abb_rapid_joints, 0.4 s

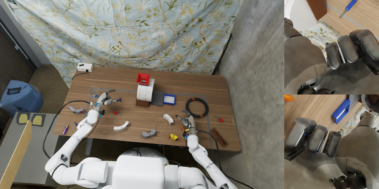R joints -87 -56 -5 -122 35 -9 -33, 503 -268 109, 57 73 -39, -67 68 30, 64, tips -45 -137 236, -41 -216 236, -9 -152 134, 12 -153 130, 32 -157 124. L joints 61 58 15 -107 -27 6 13, 594 233 173, 32 -82 -47, 87 46 -21, 95, tips -66 118 226, -70 232 225, -23 155 128, -2 156 126, 18 164 119. Camera -106 5 1329, 54 2 -84, 6 -100 1
T_ROB_R: MoveAbsJ [-87.5,-56.4,-5.4,-121.6,34.7,-9.5,-32.9], vmax, fine, tool0;
T_ROB_R: g_MoveTo 63.9;
T_ROB_R: Set_thumb [-44.6,-137.2,235.7];
T_ROB_R: Set_index [-41.4,-215.5,236.2];
T_ROB_R: Set_middle [-9.4,-151.7,133.9];
T_ROB_R: Set_ring [11.9,-153.3,129.6];
T_ROB_R: Set_little [31.9,-156.6,123.7];
T_ROB_L: MoveAbsJ [61.2,58.1,15.0,-107.4,-27.0,5.9,13.1], vmax, fine, tool0;
T_ROB_L: g_MoveTo 95.0;
T_ROB_L: Set_thumb [-65.9,117.6,226.2];
T_ROB_L: Set_index [-69.6,231.9,225.3];
T_ROB_L: Set_middle [-23.0,155.3,127.6];
T_ROB_L: Set_ring [-2.0,156.2,125.9];
T_ROB_L: Set_little [18.4,164.2,119.5];

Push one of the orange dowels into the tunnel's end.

T_ROB_R: MoveAbsJ [-102.3,-60.5,3.3,-131.2,34.1,-17.5,-42.2], vmax, fine, tool0;
T_ROB_R: g_MoveTo 48.5;
T_ROB_R: Set_thumb [-41.9,-142.5,235.5];
T_ROB_R: Set_index [-38.8,-208.0,236.4];
T_ROB_L: MoveAbsJ [66.2,67.8,10.7,-115.3,-24.8,13.2,15.6], vmax, fine, tool0;
